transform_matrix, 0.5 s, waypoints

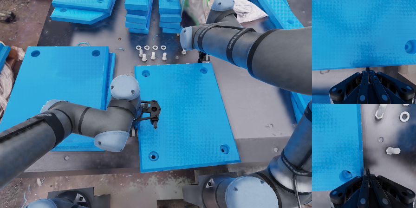R 617 -316 25, -4 0 -100, 100 -4 -4, 0. L 288 32 32, -5 -3 -100, -100 4 5, 0. Camera 61 6 753, 41 -9 -91, -10 -99 5
right matrix: 0.036 0.999 -0.040 0.617 0.999 -0.036 0.004 -0.316 0.003 -0.040 -0.999 0.025; gripper: 0.000
left matrix: -0.039 -0.998 -0.049 0.288 -0.999 0.041 -0.028 0.032 0.030 0.048 -0.998 0.032; gripper: 0.000

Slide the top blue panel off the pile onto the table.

right matrix: 0.036 0.999 -0.040 0.614 0.999 -0.035 0.005 -0.346 0.003 -0.040 -0.999 0.024
left matrix: -0.040 -0.998 -0.042 0.296 -0.998 0.042 -0.036 -0.001 0.038 0.041 -0.998 0.035
